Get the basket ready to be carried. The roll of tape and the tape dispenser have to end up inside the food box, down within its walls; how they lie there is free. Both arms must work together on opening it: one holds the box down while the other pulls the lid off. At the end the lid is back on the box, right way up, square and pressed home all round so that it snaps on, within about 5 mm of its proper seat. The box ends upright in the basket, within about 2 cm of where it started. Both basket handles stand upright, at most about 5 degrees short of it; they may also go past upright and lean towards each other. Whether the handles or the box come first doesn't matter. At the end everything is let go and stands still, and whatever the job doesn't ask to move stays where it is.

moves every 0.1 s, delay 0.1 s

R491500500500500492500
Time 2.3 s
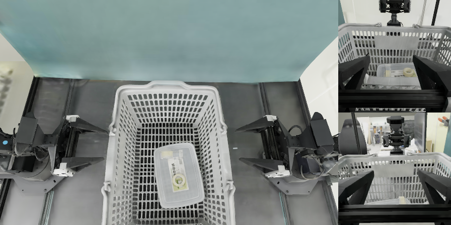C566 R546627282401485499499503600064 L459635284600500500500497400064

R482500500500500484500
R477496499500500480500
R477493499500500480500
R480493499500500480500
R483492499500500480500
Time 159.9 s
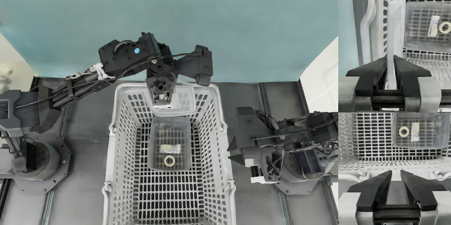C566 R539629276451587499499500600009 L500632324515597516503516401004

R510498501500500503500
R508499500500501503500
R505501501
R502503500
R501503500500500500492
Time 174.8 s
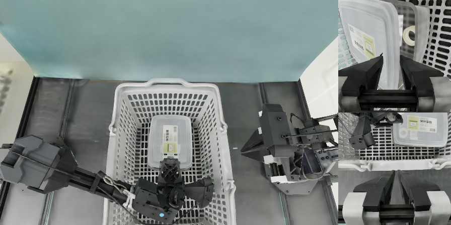C566 R546626276444583500499500600000 L503681280502576565497565424023

L500503498
L500502498
L500502498
L500502498
L500501498
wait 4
L500501499
L500501497
L500501497
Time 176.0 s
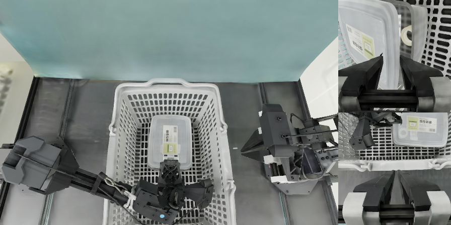C566 R546626276444583500499500600000 L503682280502576565496565424023

L500501497
hold
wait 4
L501500499
L501501498
L501500498500500500494
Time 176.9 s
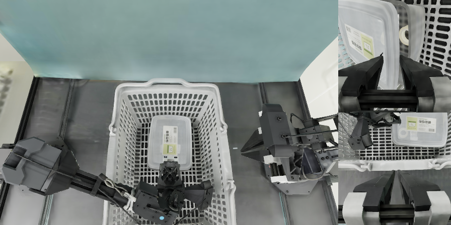C566 R546626276444583500499500600000 L502682279501576565496565424023

L501498499500500499494
L501498500500500499489
L502498499500500499494
L502498499500500499494
L502498500499500499494
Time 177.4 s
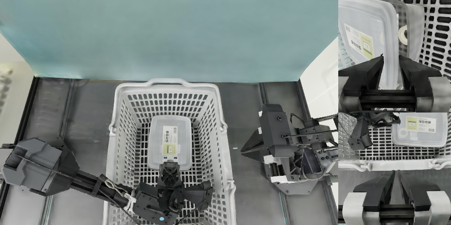C566 R546626276444583500499500600000 L502683279501576565496565424021

L502498500499500499504
L502498500
L501498500
L501498500
L501498500
L501498500
L501498500
L501498500
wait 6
L501498499
hold
hold
L501499499
L501500497
L500501496
L500502496
L500505496
L500507496
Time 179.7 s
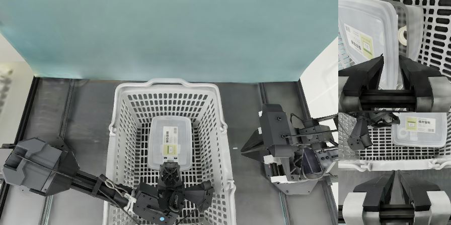C566 R546626276444583500499500600000 L503682278502576565497565424020

L499509496
L499511496
L499511496
L498511496501501503500
L498510497501501503500
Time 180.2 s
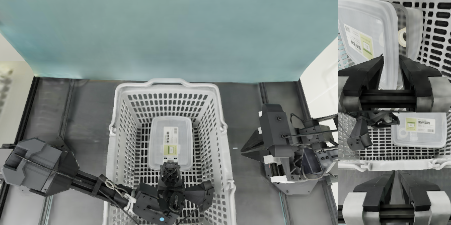C566 R546626276444583500499500600000 L503683278503576565499565424020

L498509498
L498509497
L498508497
L498508497
L498508498
L498508498
L498508498
L498508498
L498505499
L498504499
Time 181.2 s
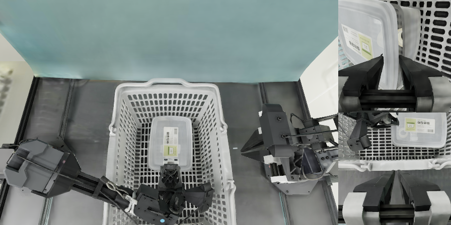C566 R546626276444583500499500600000 L503684277502576565497565424021

L499503499
L499503499
L499503501
L499503501
L499503501
L499503501
L499503501
L499502501
L499502501
L499502501
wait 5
L498503500
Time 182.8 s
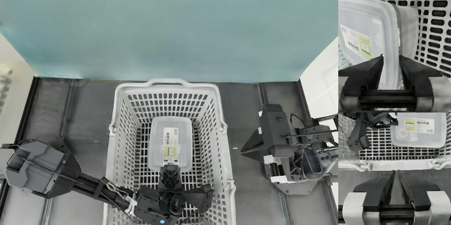C566 R546626276444583500499500600000 L503685277502576565496565424021

L498506500
L498508500
L498509500
L499508500
L499507500
L499507500
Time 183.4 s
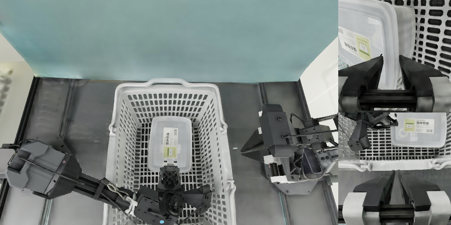C566 R546626276444583500499500600000 L502687277502576565496565424022

L499506501
L499504501
L499504501
L499504501
L499504501
L499504501
L499504501
L499504501
L499504501
L499504501
L499504501
L499504501
L499504501
L499504501
R489502508501493497514 L499504501500499500490
R479504516502486494510 L499504501
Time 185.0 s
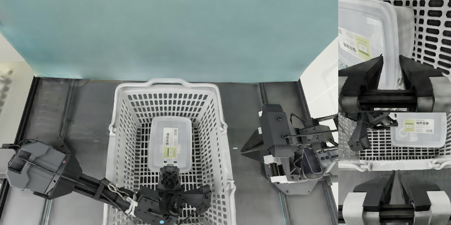C566 R546626276445583499497500600002 L503688277502576565496565424022

R472503525502484492517 L499504501
R470501525501483492510 L499504501
R471500523501482492517 L499504501
R471500523501481492512 L499504501
R472500523502481492516 L499504501
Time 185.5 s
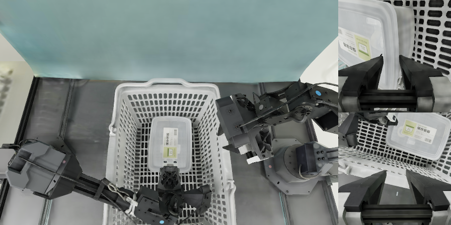C566 R534630285460591489469498595029 L503688277502576565496565424022

R474500523502482492511 L499504501
R476502521502481493514 L499504501
R478504521503481493509 L499504501
R480506520504481494505 L499504501
R482506520506481496500 L499504501
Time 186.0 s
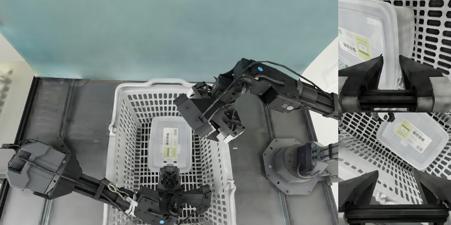C566 R522635295478596483441501580050 L503688277502576565496565424022

R483508520507480497500 L499504501
R485509519508480497500 L499504501
R486510519508481497500 L499504501
R487510519508481497500 L499504501
R487510518508481497500 L499504501
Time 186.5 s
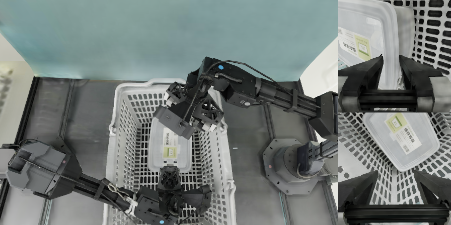C566 R514643303491599488418499557050 L503688277502576565496565424022

R487509517507480497500 L499504501
R487509516508480497500 L499504501
R488510516508480498500 L499504501
R489512515508481498500 L499504501
R489514512507481498500 L499504501
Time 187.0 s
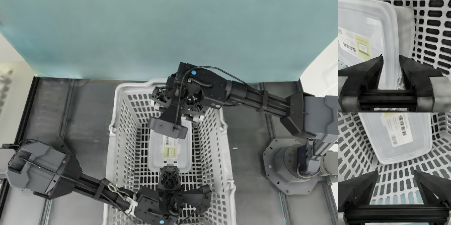C566 R508653311501600498404502529050 L503688277502576565496565424022

R491518510506485499500 L499504501
R493521508505489501500 L499504501
R497527507504491501500 L499504501
R499532505504492501500 L499504501
R500531505504493501500 L499504501
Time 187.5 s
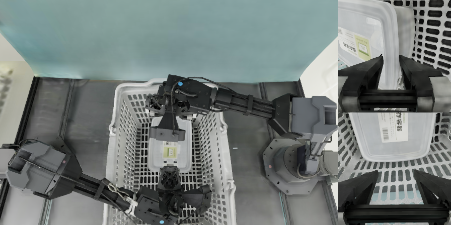C566 R505666316503600506401502510050 L503688277502576565496565424022

R500529504503493501500 L499504501
R501526503502495500500 L499504501
R501522501 L499504501
R502518500 L499504501
R502514500 L499504501
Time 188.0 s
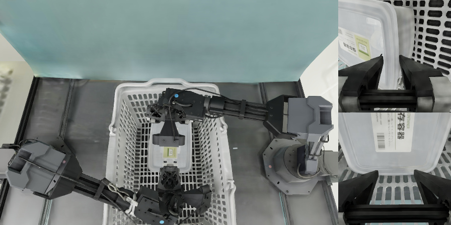C566 R504681318502599510400502504050 L503688277502576565496565424022

R502508500 L499504501
R503505500 L499504501
R503504500 L499504501
R504502500 L499504501
R504504500 L499504501
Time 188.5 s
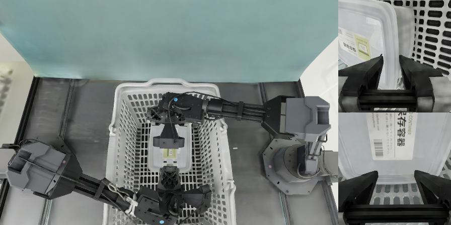C566 R504685318501599510400501503050 L503688277502576565497565424022

R504507500 L499504501
R504507499 L499504501
R504509499 L499506501
R506511499 L499508501
R506512499 L499510501
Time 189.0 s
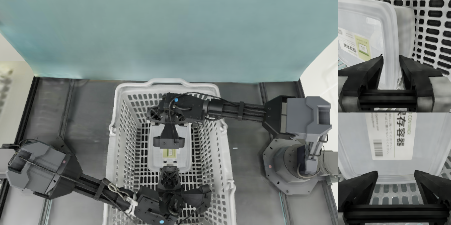C566 R503686318499599511400499502051 L502688277502576565497565424022

R506512499 L499510501
R507512498 L499510500
R507511498498501497500 L499510500
R505509496 L498509499
R505507496 L498505498
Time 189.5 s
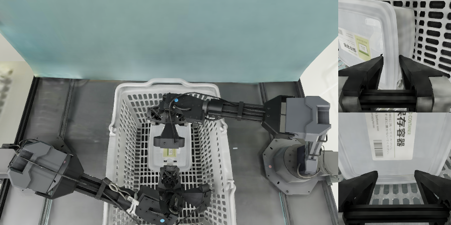C566 R503687319499599512400499503051 L503690277502576565497565424021

R505507496 L498505498
R505507496 L498505498
R505507496 L498505498
R505507496 L498505498
R505507496 L498505498
R505507496 L498505498
R505506496 L498505498
R505507496 L498505498
R506507496 L498505498
R506507496 L498505498
R505506496 L498505498
R505509496 L498506498
R505512497 L498507498
R505514496 L498508498
R505516496 L498509498
R506516496 L499508498
R506515496 L499508498
R506514496 L498508499
R506515496498500498500 L498508499
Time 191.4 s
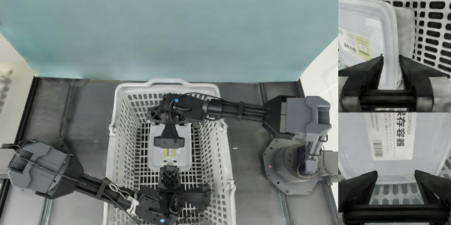C566 R503687319499599512400499502052 L503690277502576565497565424021

R506515496498500498500 L498508498
R506514496498501497500 L499508498
R506515496498501497500 L498508498
R506515496498500497500 L498508498
R506515496498500497500 L498508498
R506515496498501497500 L498508498
R506515496498501497500 L498508498
R506515496498500497500 L498508498
R506515496498500497500 L498508498
R506515496498501497500 L498508498
R506515496498501497500 L498508498
R506507496498500497500 L498506498
R506499496498500497500 L498504498
R506500496498501497500 L498504498
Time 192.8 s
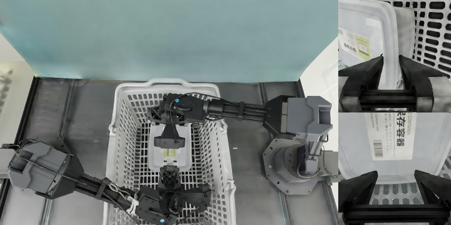C566 R503687319498599512400498502051 L503690277502576565497565424021

R505494496498501497500 L498502498
R505488496498500498500 L498498498
R504485497 L498495500
R502483498 L499492500
R499482499 L500490500
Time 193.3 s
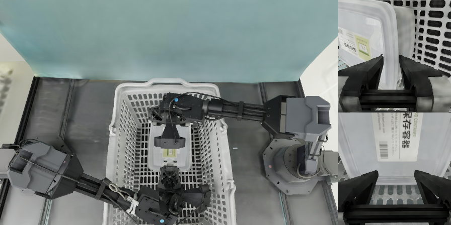C566 R505687318503599510400503503051 L502689277502575566496566425021

R498482500 L500488501
R498484500 L501488500
R498485500 L501487501
R498486500 L502487501
R498486500 L502487501
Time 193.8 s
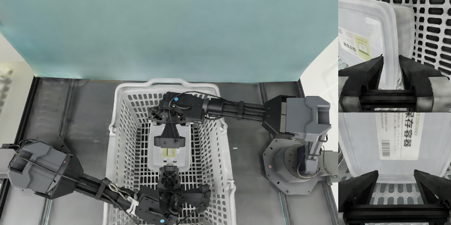C566 R505685318504599510400503503051 L502689277500576565495565424021

R498486500 L503487501
R498486500 L503487501
R498486500 L502488501
R499487500 L503488501
R499487500 L502488501
R499488500 L502488501
R499488500 L503487501
R499488500 L502488501
R499488500 L503488501
R499488500 L502488501
R499489500 L503488501
R499491500 L502488501
R499495500 L503488501
L502488501
L503488501
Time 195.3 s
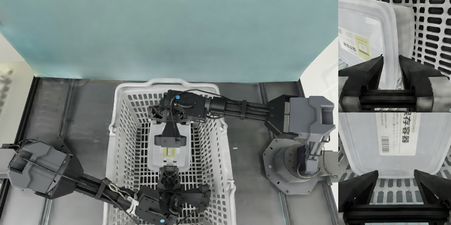C566 R505682318501599510400501503051 L502689277500576565495565424021

L502488501
L503488501
L502484502
L503481502
L503478503
L504476503500500497490
L504477503500500496490
L504479503500499496490
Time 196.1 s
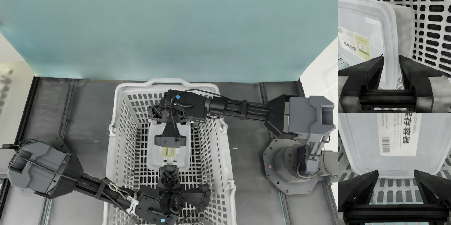C566 R505682318501599510400501503051 L501688277499576565494565424021

L505480502500500495490
L505481502500500496490
L505481502500500496490
L505481502500500496490
L505481502500500496490
L505481502500500496490
L505481502500500495490
L505482502500500495490
L505481502500500496490
L504482502500500496490
L504482502500500496490
L505482501500500495490
L505482501500500495490
L505482502500500496490
L504482502500500496490
L504482502500500496490
L505482502500500495490
L507481497499499495490
L509480493498498496490
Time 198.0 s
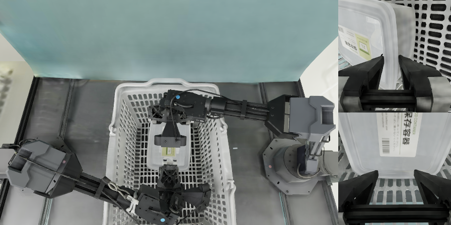C566 R505682318501599510400501503051 L501687278499576565494565424020

L510480489498498496490
L510484488498498497490
L507489491
L507490490
L507491489499500497490
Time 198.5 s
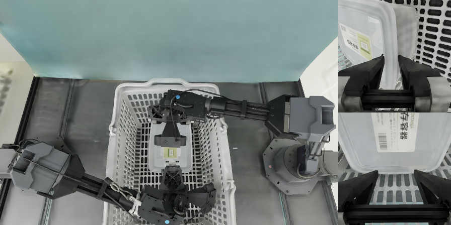C566 R505682318501599510400501503051 L503684275497578562498562422019

L508491487498501497490
L506490489
L506491489
L506492488499500498490
L505491488
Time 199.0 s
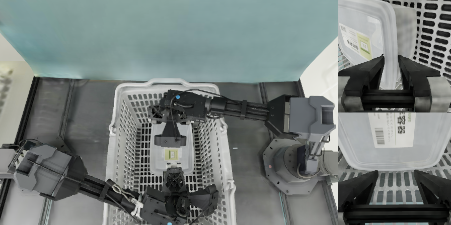C566 R505682318501599510400501503051 L505684273497579561499561421018

L505492490
L505491490
L504492491
L503491492
L503492493
